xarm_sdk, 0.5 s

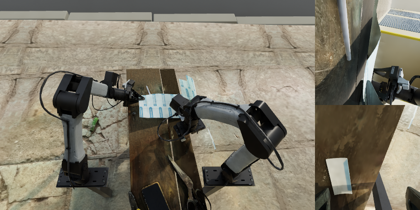R 190 -152 35, 4 -5 -100, 40 -91 6, 80. L 372 68 49, -4 -96 -27, 15 -28 95, 3. Camera -180 -7 873, 53 0 -85, -1 -100 0
right.set_servo_cartesian([190.5, -152.3, 35.2, 176.7, -1.0, 23.7])
right.set_gripper_position(691)
left.set_servo_cartesian([372.4, 68.5, 48.6, 106.1, 9.0, 0.0])
left.set_gripper_position(24)

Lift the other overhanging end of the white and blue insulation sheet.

right.set_servo_cartesian([229.3, -229.7, 47.5, 163.8, -20.1, 23.7])
right.set_gripper_position(695)
left.set_servo_cartesian([372.0, 68.6, 48.3, 106.1, 9.0, 0.0])
left.set_gripper_position(0)
